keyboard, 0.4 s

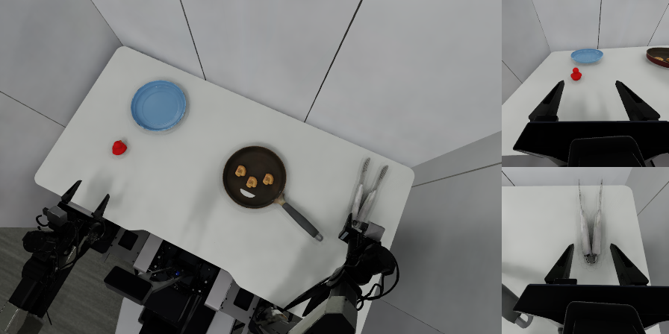R 330 873 28, 34 55 76, 91 0 -41, 67. L -493 839 118, 43 7 90, 90 5 -44, 97. Camera 939, -1 97 22, 100 1 0

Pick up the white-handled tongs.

R> d4 f8 w8 x1
